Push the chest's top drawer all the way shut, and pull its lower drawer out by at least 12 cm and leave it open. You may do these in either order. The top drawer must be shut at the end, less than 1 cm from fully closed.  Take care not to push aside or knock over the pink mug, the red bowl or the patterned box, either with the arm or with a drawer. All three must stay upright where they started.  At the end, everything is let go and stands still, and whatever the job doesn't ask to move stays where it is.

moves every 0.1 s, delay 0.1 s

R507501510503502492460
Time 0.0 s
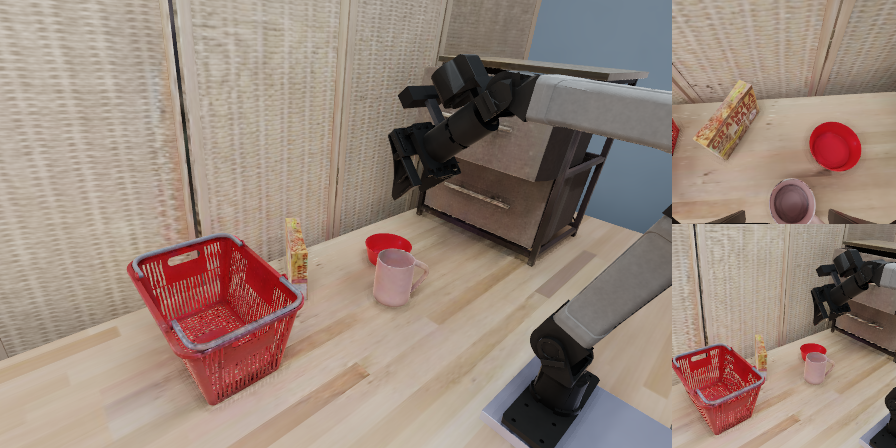C527 R538567416452567557578502562072

R515501521505504485460
R522503530507505478460
R528508533507506472461
R533513532506507469482
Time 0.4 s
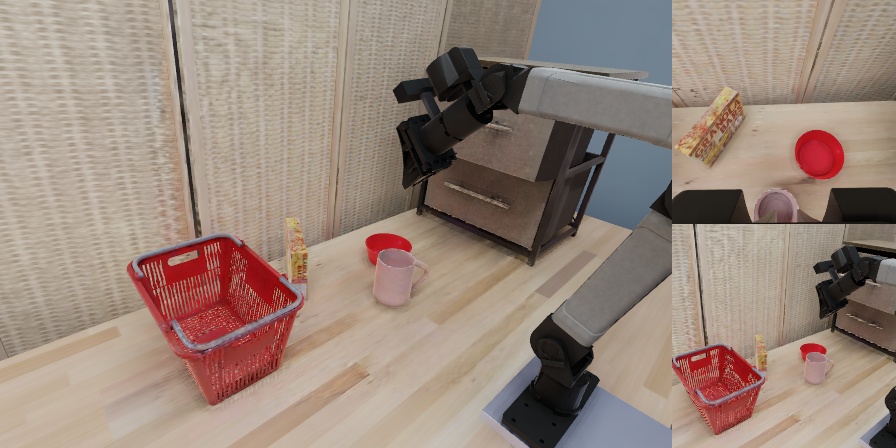C527 R540564422459566563579491560009

R536512532506508468500
R537510532507508468500
R537507532507508467500
R537505532507508467500
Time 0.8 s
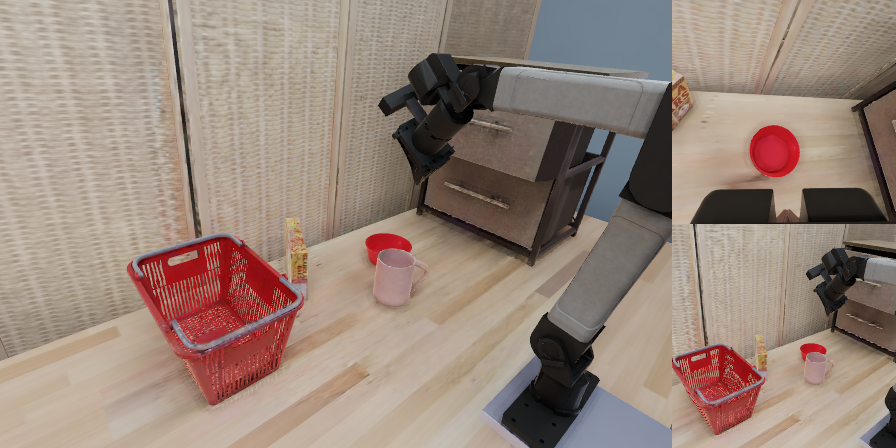C527 R547567432481569570577466554000

R536503533508508468500
R537499533508508468500
R536495534509507469500
R534490535510507469500
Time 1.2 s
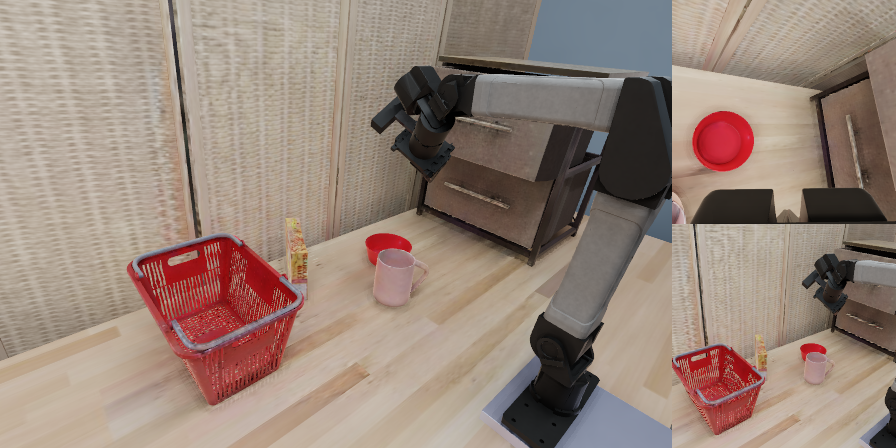C527 R555568441505565576567441546000

R533486534511507470500
R531484531510507471500
R528483527509506474500
R524485522507506477500
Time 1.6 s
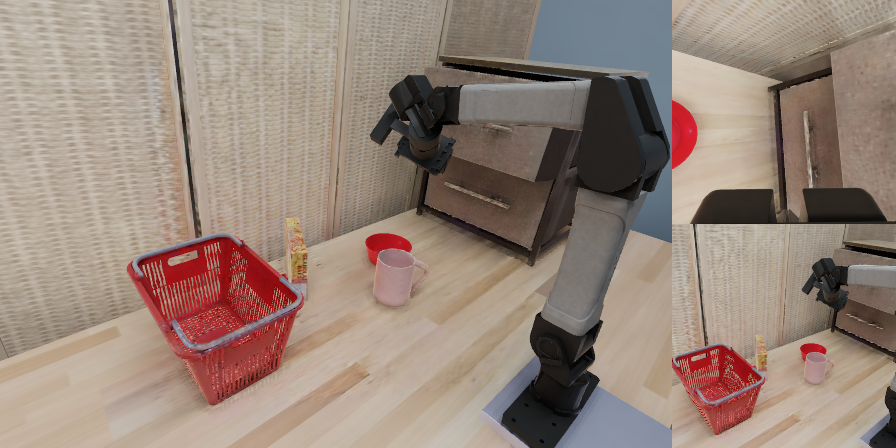C527 R564565451525554581551422536000

R517490515505504484500
R519490516505505481500
R523487519506506477500
R520494515504506480500
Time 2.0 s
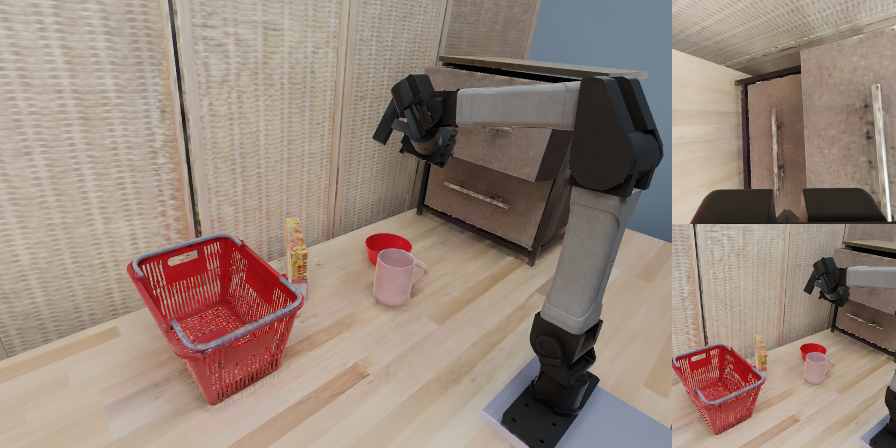C527 R569559456535542584539412527000

R514502509501504485500
R507507503498503490500
R504509501498502493500
R503511500497502495500
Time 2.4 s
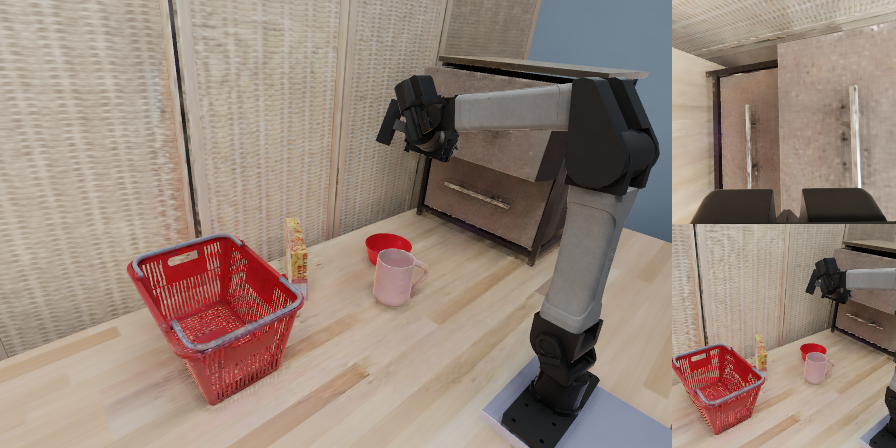C527 R573556459542534584531407522000

R503512500497501495500
R502512500496501496500
R502509500497501497500
R501504500
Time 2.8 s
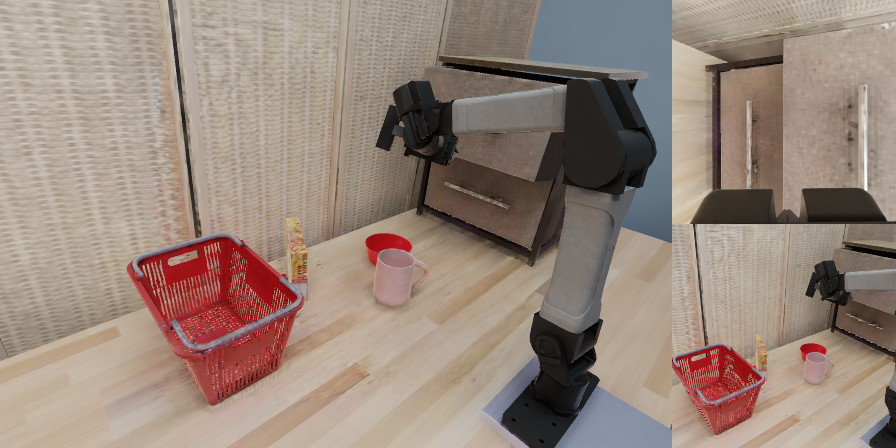C527 R573558459544534583527407523000

hold
R502499499
hold
hold
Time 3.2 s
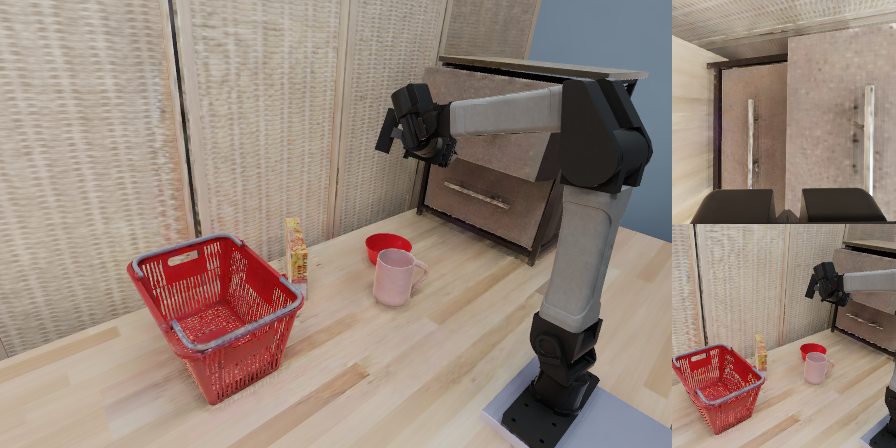C527 R573559460545534583527407524000

R512499508
R522499517
R529499525
R529499530
R520500530501495502500
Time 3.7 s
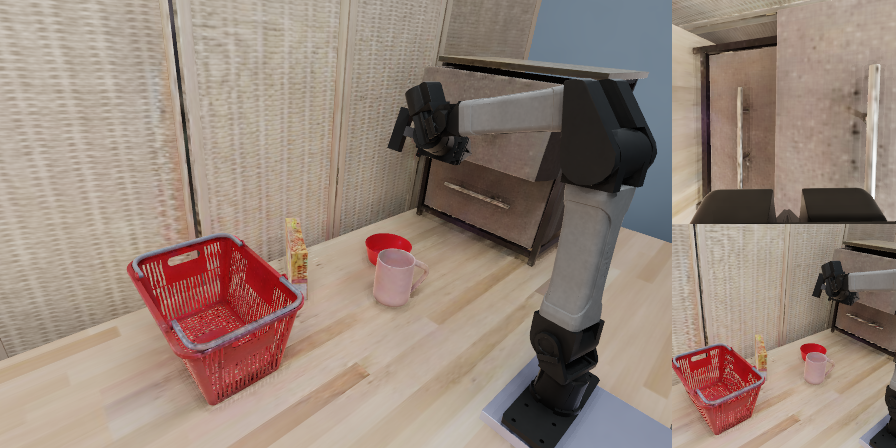C527 R583558463549534580526406523000

R514500530501494502500
R513498531502494502500
R515496534502494503500
R520494537503494503500
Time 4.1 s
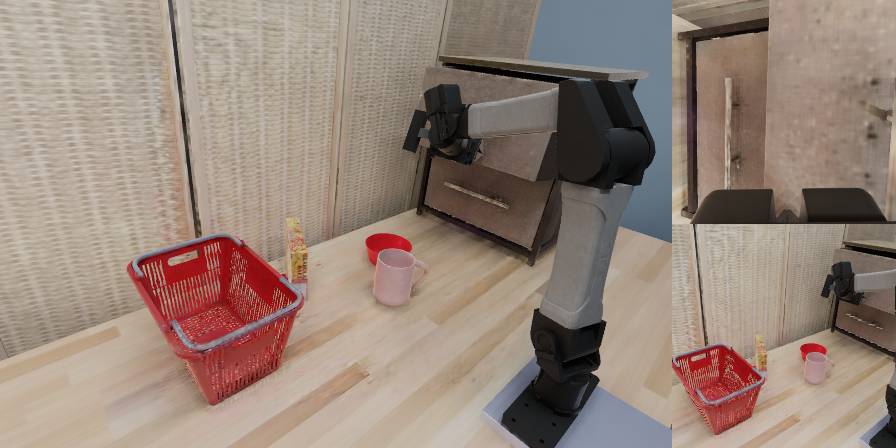C527 R591560469550535579525407525000

R524494541504494504500
R526494542504494503500
R526493542504494503500
R524493541504494503500
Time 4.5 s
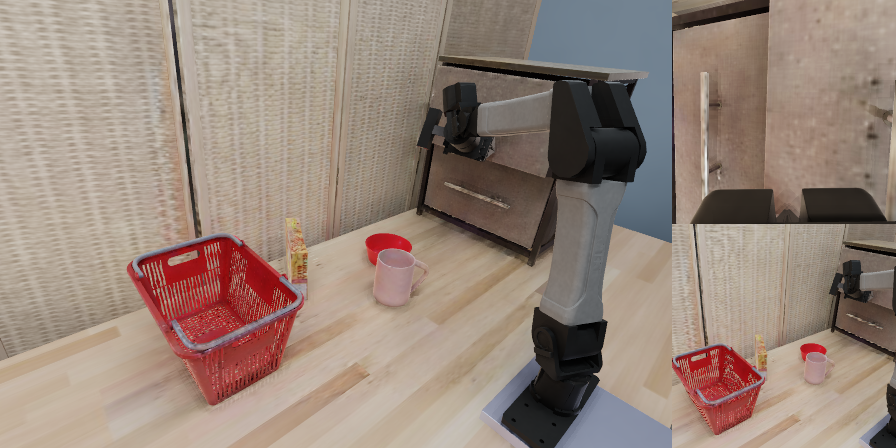C527 R601560478550536579526407526000

R522494539504494503500
R517494535504494502500
R514494532504494502500
R509494527504494502500
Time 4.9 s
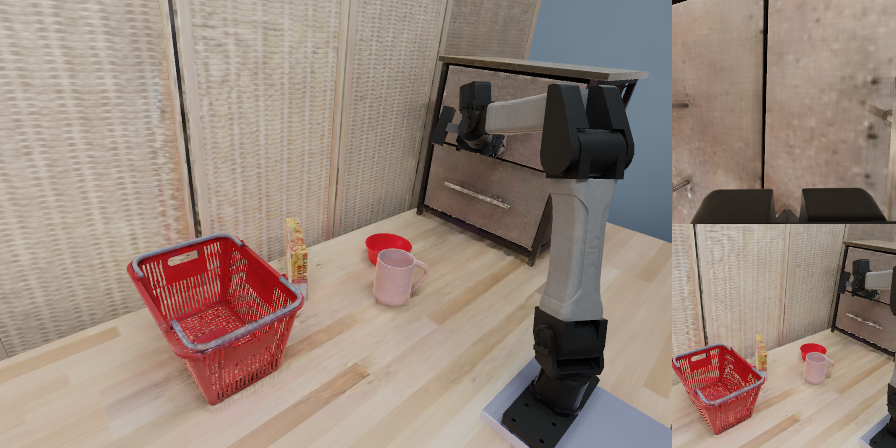C527 R611560486550536579527407526000

R505493524504494502500
R503493521504494502500
R503493521505494502500
R492495512506494502500
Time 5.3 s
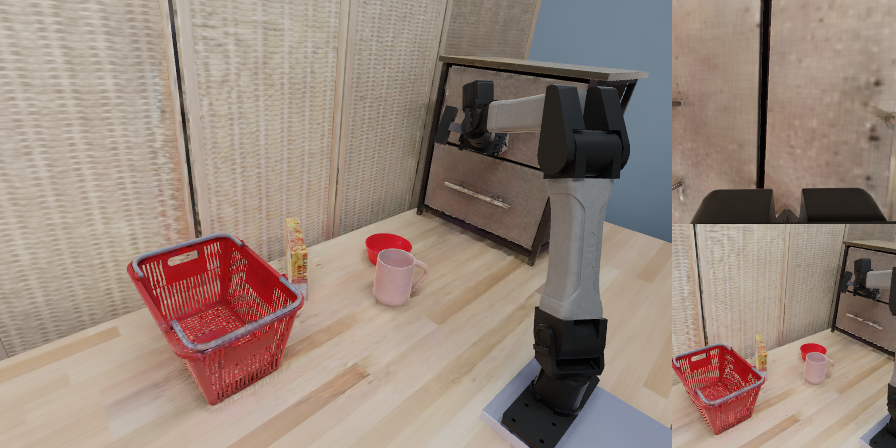C527 R612560487550538578526408528000

R481497504507494503500
R471502495506494503537
R462506486505494503537
R461501480505496503530
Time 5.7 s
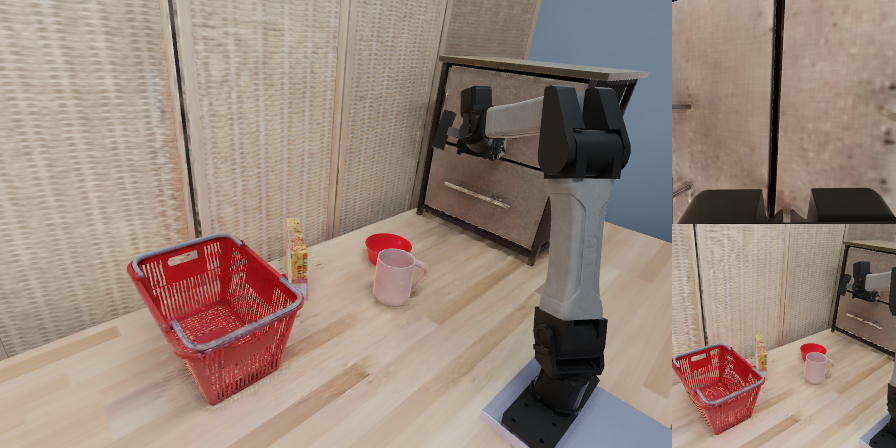C527 R610565487548538579526408529017

R466500481509498503509
R476503484511500503500
R484508487510501503500
R490516494509501503500
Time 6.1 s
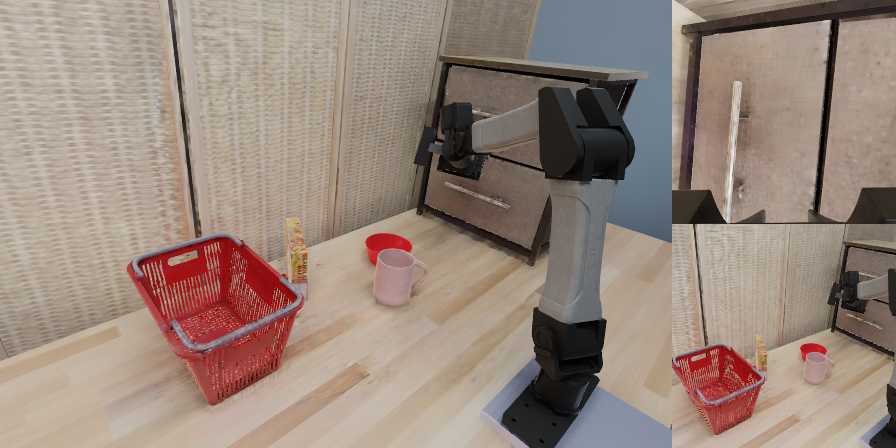C527 R599573480545539580523408532037

R494519499509501504500
R496520502510501504500
R501525509509501504500
R505530514507500503500
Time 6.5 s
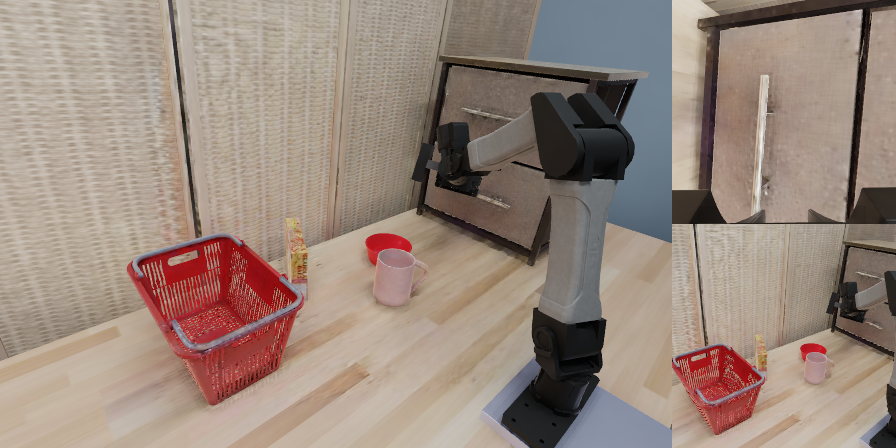C527 R599581478546538581524408529037

R507531516506500503500
R505520513505499503500
R507509516506498503500
R506501518506497503500
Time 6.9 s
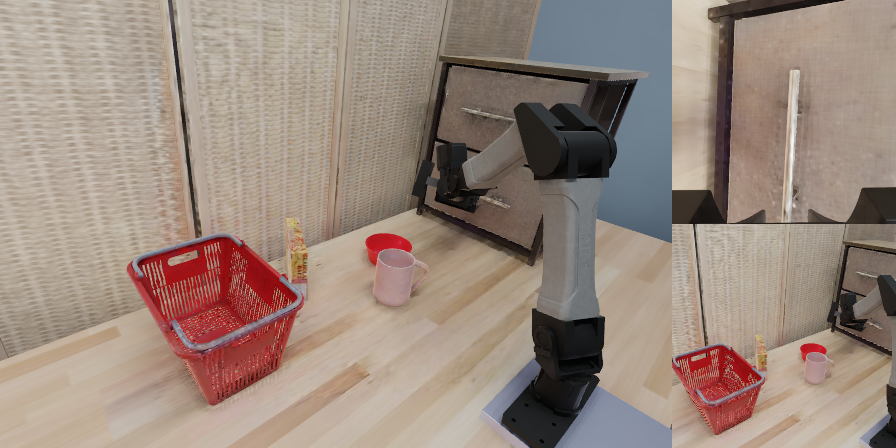C527 R602592480547537580525407528037

R506501519505497503500
R505503519504497502500
R503501519504497502500
R500496519505496502500
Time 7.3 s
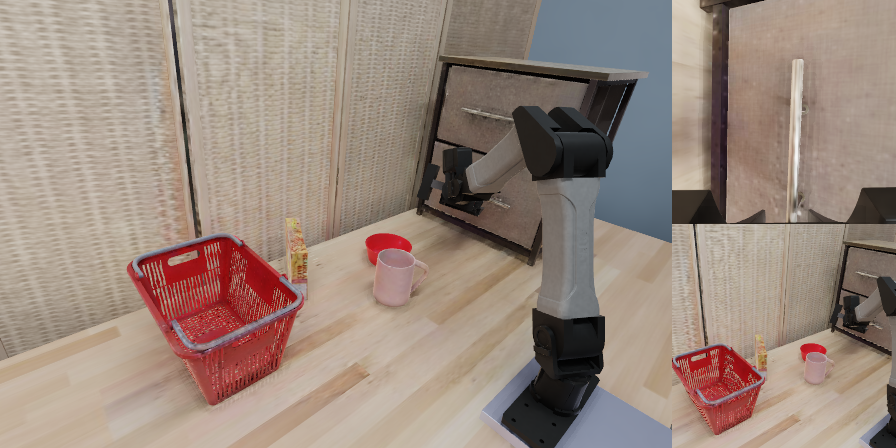C527 R606595482548537580526407527037

R499493518505496502500
R500492518505496502500
R500494518505497502500
R500495517504497502500
